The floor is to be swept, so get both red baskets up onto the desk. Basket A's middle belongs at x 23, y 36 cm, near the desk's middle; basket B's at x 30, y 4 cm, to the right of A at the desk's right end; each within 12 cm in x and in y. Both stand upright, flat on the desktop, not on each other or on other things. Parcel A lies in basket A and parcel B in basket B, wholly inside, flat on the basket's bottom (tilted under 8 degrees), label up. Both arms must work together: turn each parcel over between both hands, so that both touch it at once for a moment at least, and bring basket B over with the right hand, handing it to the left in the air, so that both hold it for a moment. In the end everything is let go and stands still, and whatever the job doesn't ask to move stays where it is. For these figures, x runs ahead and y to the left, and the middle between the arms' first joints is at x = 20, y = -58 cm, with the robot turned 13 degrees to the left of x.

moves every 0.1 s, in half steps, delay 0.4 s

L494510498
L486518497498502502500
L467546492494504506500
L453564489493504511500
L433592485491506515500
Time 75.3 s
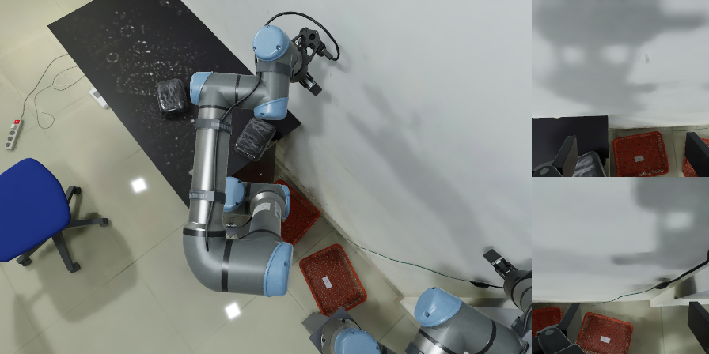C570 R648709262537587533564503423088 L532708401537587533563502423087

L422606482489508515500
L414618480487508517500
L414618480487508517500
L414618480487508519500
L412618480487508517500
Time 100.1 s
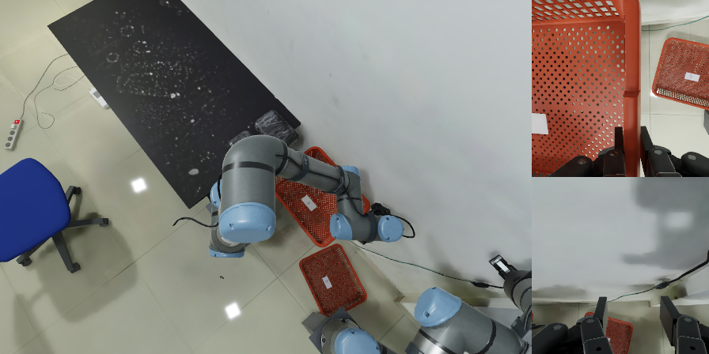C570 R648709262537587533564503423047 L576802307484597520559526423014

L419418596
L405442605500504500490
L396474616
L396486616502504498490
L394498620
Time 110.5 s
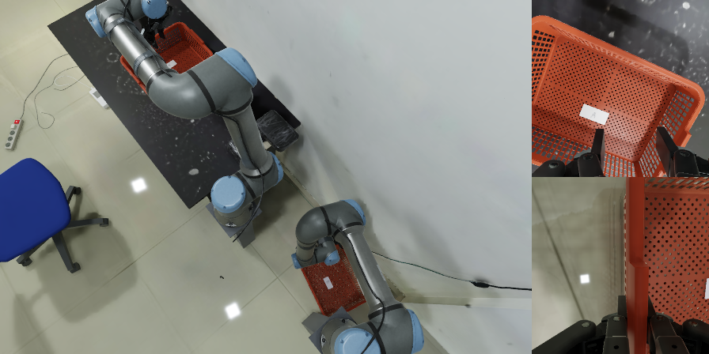C570 R577967303511596476540474412015 L399749475500600501457501410045

R484346521502488500490
R478346524500486500490
R471348520500484500490
R467348520500484500490
R467350520500484500490
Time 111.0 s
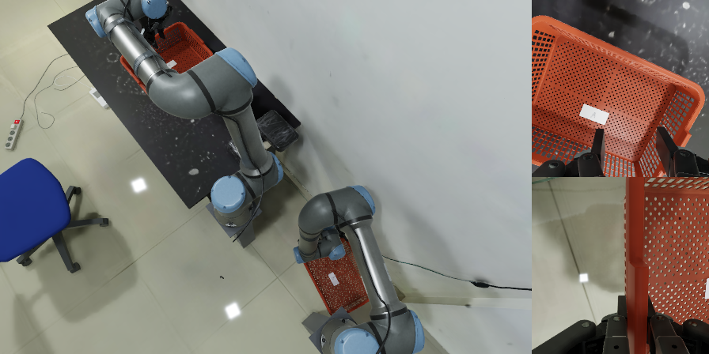C570 R578939306512597477543474413015 L399749475500600501457501410045

R467350520502484500490
R467350518502484500490
R467348516502484500490
R467348518500484500490
R467348518500484500490
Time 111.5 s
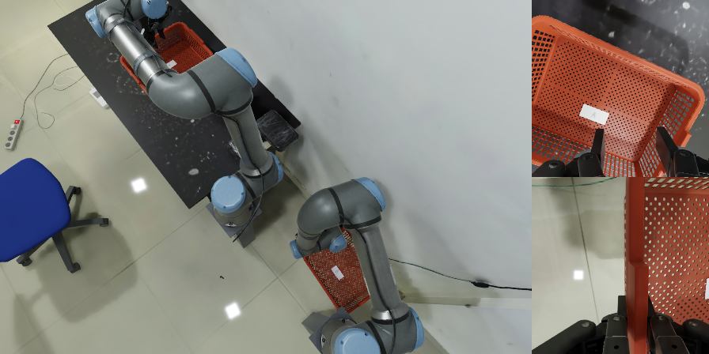C570 R572905310514596478552473419015 L399749475500600501457501410045

R467348516500482500490
R469348514500482500490
R465348513502480500490
R461350511502480500490
R450352508502476500490
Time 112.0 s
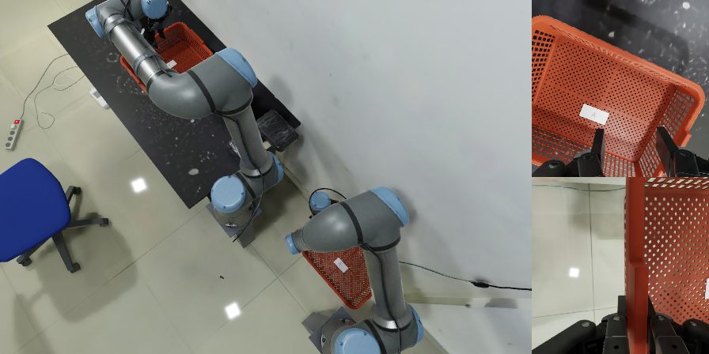C570 R564867314517596480563473427015 L399749475500600501457501410045

R446356506500474500490
R438358501500470502490
R434360497500468502490
R427362491502466502490
R425364489502464500490
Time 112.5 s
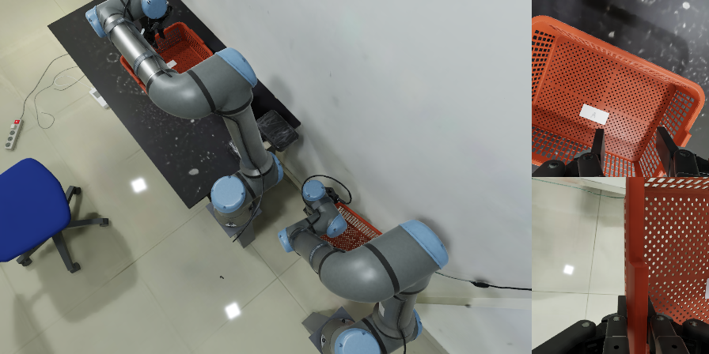C570 R556837316520596483573473437015 L399749475500600501457501410045

R427364485502462500490 L510494493
R429364483500460500490 L521490486498496500500
R436360477500458500490 L550480470498490500500
R444360470500458500490 L571472457498484500500
R461356459502456500490 L600458441500480500500
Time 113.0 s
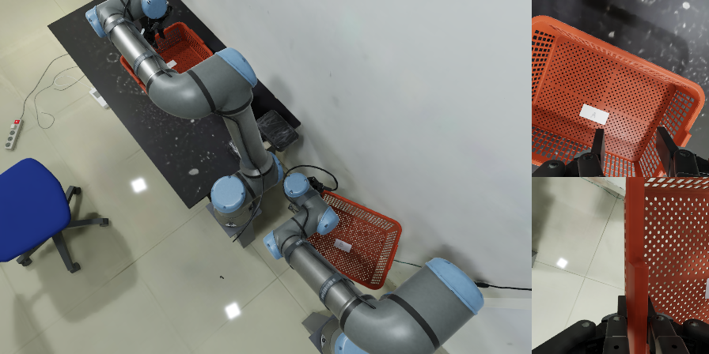C570 R539802315524596489588474461015 L399749475500600501457501410045

R472358450502456502490 L615450431500476500500
R491358438500454502490 L625448427500474500500
R501362434500454502490 L625446425500472500500
R521368426500454500490 L625448427500474500500
R530374422502454500490 L625446425500474500500
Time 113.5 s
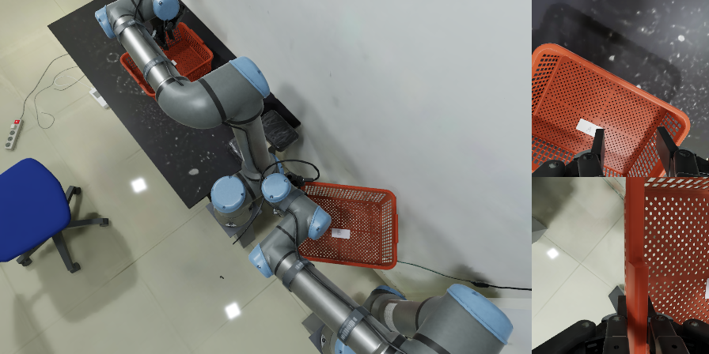C570 R527771308527596498596473492015 L413742466500600500467500406045

R548384414500456500490 L625448427498474500500
R558390412500456502490 L625448425498472498500
R574404408500456502490 L625448427498472498500
R581414408502456502490 L625448425500474500500
R580436418502464500490 L625448423500474500500
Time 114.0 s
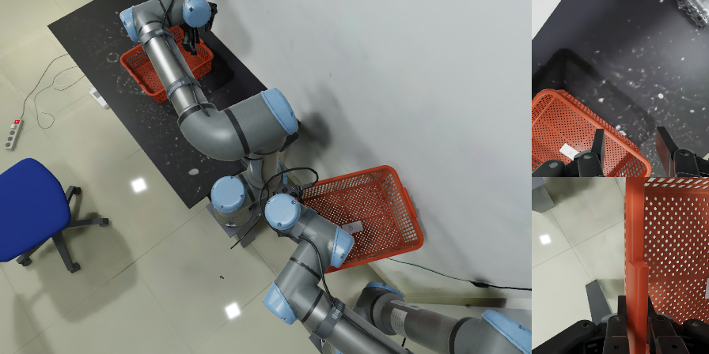C570 R530741291525596507593474527015 L442730450500600501487501401045

R573450428500470500490 L623450421498474500500
R553470452500480500490 L620454415498474498500
R536480467500486502490 L618456413498476500500
R515492487 L615462405498476498500
R506496494 L613466401496478498500
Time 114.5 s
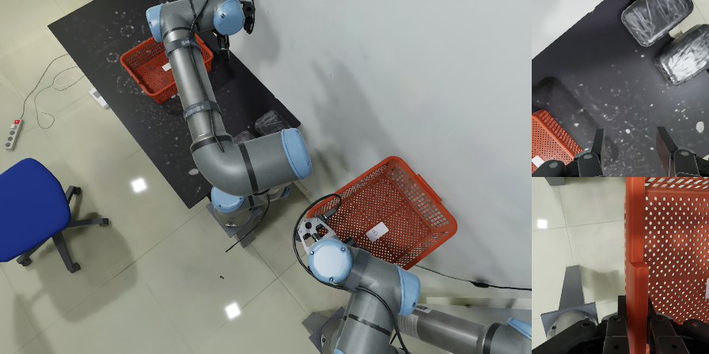C570 R547722271522597515579474555015 L470717433500600500509500400045

L609468396494478498500
L606470392494480498500
L602476386494480496500
L600480382494480496500
L595486379492482497500
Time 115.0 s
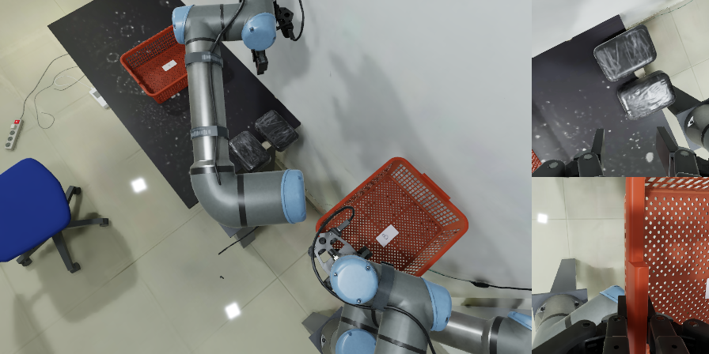C570 R553718266520597516575474561015 L497708412501600498527498404045

L591490375492482497500
L587494371492484495500
L583498368492484495500
L581502368490486495500
L578502366490486497500
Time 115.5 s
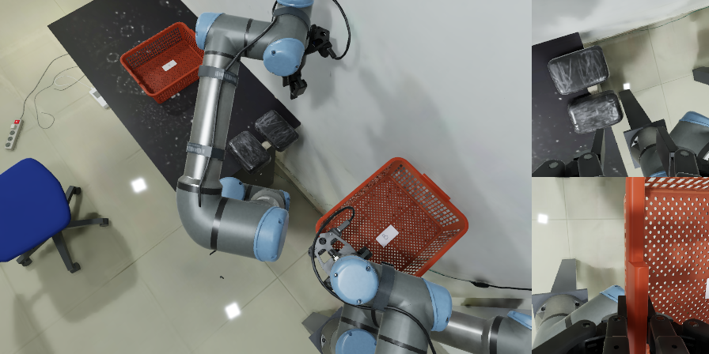C570 R553718266520597516575474561015 L520703385504600493542492409045

L578502366490486497500
L580502366490486495500
L581504368490486495500
L579504368490486495500
L570504383492488497500
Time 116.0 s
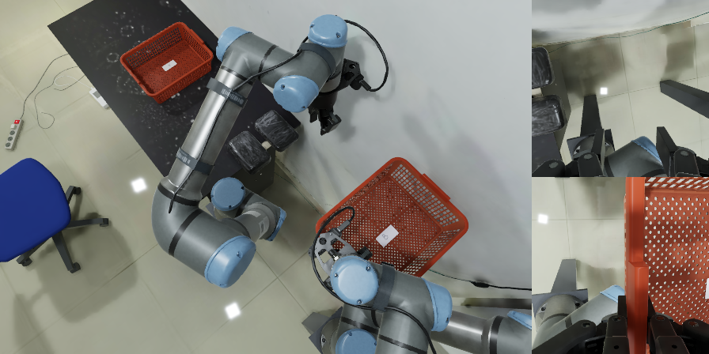C570 R553718266520597516575474561015 L539702355509599487552485416045

L561504397492490497500
L541504433494492498500
L529504454496494500500
L513504483
L505504492
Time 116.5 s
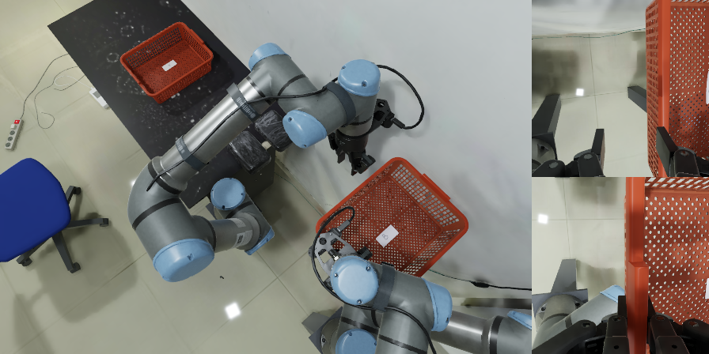C570 R553718266520597516575474561015 L556701326515597482559476423045

hold
hold
hold
hold
L502512500
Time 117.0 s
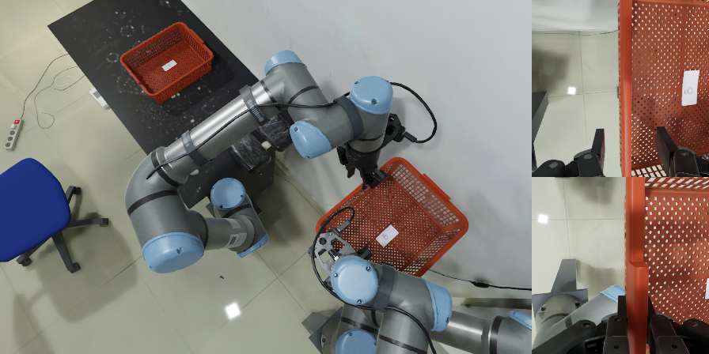C570 R553718266520597516575474561015 L561702318516597480562474425045

L504522498
L509544491
L511558487
L513570483
L511568485
L509554487
L505538492
L504518496
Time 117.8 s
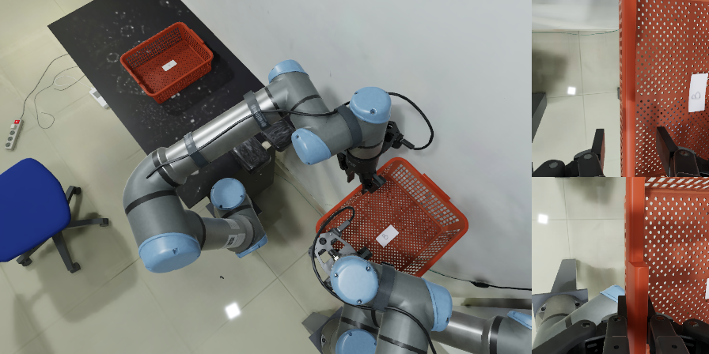C570 R553718266520597516575474561015 L563710316516597480562475426045

L500508498
hold
hold
hold
hold
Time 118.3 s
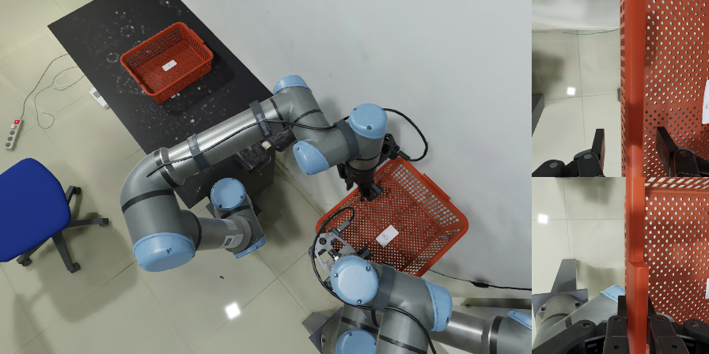C570 R553718266520597516575474561015 L564720315516597480562475426045

L500500498500502500460
L500500498500502500460
L500500498500500500460
L502502500500500500469
L502502500500500500484
L502502500500500500487
L500500500500500500488
